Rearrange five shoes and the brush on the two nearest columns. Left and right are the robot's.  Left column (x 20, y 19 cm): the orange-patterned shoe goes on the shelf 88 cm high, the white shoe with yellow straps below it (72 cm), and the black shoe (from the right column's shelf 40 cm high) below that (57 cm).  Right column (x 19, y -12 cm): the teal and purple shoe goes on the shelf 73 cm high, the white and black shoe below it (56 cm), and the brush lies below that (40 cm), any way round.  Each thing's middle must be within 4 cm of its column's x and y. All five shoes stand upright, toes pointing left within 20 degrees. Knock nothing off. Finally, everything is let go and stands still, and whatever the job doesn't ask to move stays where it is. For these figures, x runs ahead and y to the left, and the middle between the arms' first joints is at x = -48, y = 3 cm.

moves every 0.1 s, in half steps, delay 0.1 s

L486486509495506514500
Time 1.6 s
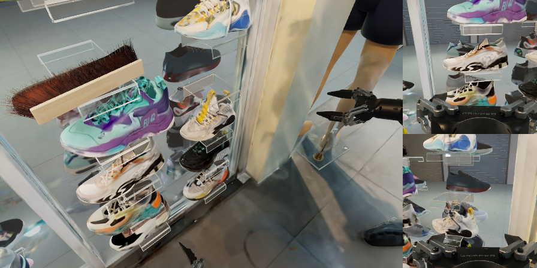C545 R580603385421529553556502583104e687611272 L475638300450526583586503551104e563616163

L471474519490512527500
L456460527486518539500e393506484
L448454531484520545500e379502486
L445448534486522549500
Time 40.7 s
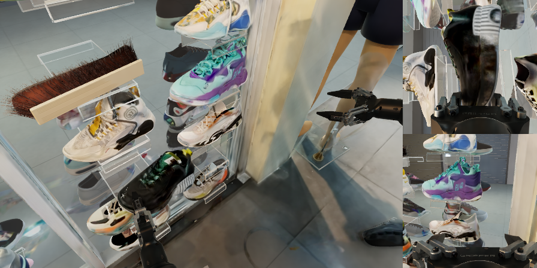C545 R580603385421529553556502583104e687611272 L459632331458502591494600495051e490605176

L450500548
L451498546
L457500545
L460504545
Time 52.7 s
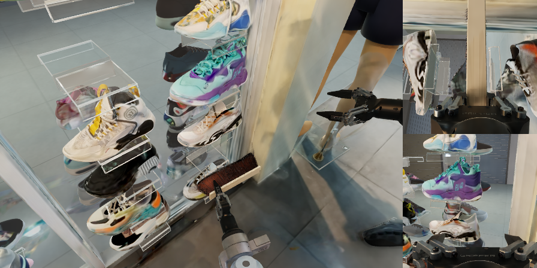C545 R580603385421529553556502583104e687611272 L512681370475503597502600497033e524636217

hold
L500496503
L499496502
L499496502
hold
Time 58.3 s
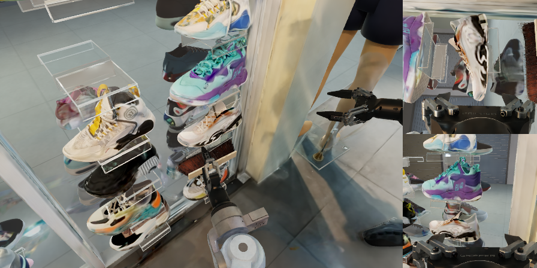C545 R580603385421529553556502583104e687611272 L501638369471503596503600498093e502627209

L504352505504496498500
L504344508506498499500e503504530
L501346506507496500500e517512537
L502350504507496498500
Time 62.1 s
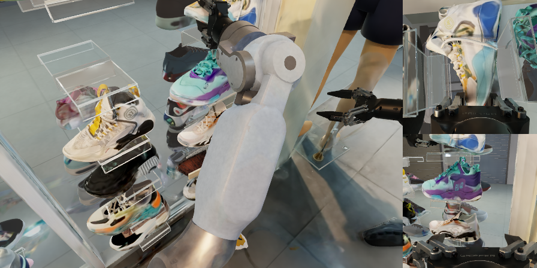C545 R580603385421529553556502583104e687611272 L500551405464504593490599492039e496603269

L540488497497500508490
L540488475
L544486460
L543488455
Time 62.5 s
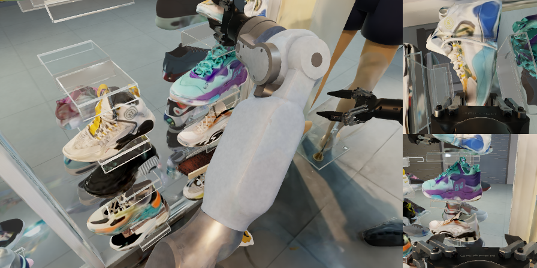C545 R580603385421529553556502583104e687611272 L506550404463505593486598489039e496600272

L542492449502498501490
L543492447
L542492442
L533494435503500500490e521534485
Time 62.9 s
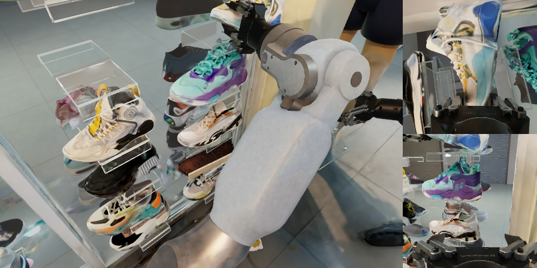C545 R580603385421529553556502583104e687611272 L514550395462505592486598489039e496601271

L506494420503498500490e516546467
L483498411503498500490
L445494406
L429494407e477540419
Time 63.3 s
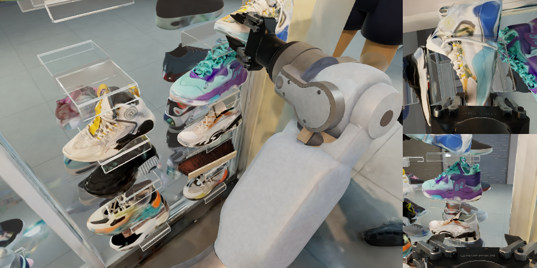C545 R580603385421529553556502583104e687611272 L514551378461505592485598488039e496608263

L411492411503496500490e485542412
L406496415
L402496417
L402494414
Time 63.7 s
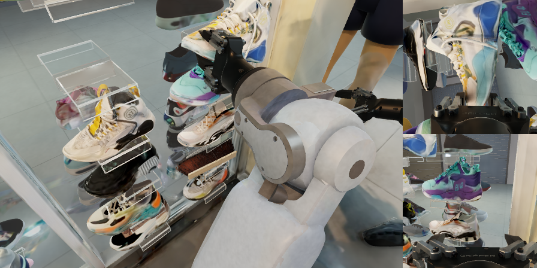C545 R580603385421529553556502583104e687611272 L497552361460505591486598488039e491614245

L399494414503496502490e490520394
L399494414503494502490e498518394
L406498419
L409496424
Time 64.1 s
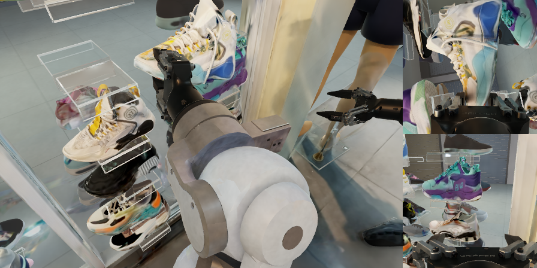C545 R580603385421529553556502583104e687611272 L478552346459505591485598488039e487617224

L431496442
L449496458500496503490
L478496479
L491492491
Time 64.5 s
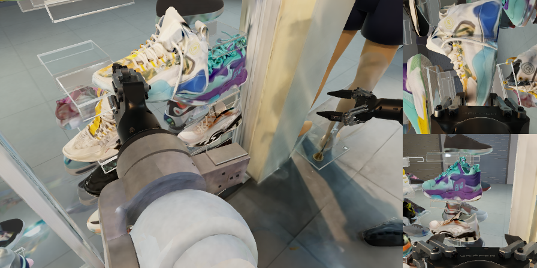C545 R580603385421529553556502583104e687611272 L466553336458505590485598488039e487617210

L501494498
L503492500
L503492500
L501492498
L501496498
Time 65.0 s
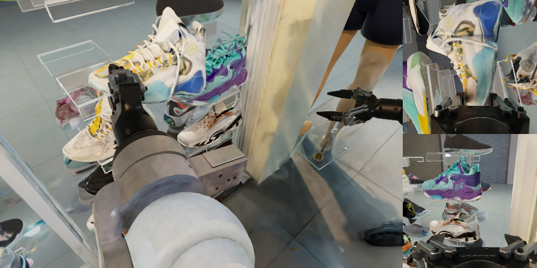C545 R580603385421529553556502583104e687611272 L466552335457504590484598488039e487617209

L501496498
hold
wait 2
L484500508499500504490
L469500515499500509490
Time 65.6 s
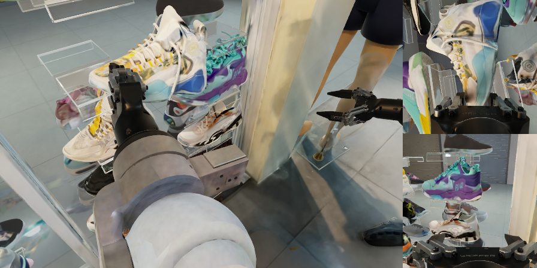C545 R580603385421529553556502583104e687611272 L466552335458503590484598489039e487617209

L455504534
L452502549
L456502554
L460502552
